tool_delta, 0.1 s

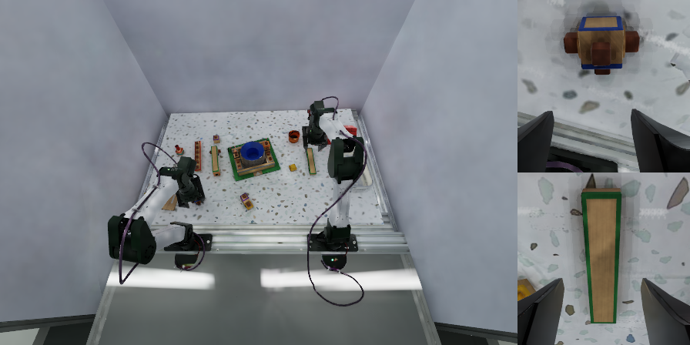R 223 860 644, 0 97 26, 100 0 2, 57. L -326 864 371, -11 98 18, 93 4 36, 57. Camera 932, -4 86 51, 100 5 0

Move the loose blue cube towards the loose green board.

R500500500500500500499 L513506499497508498501
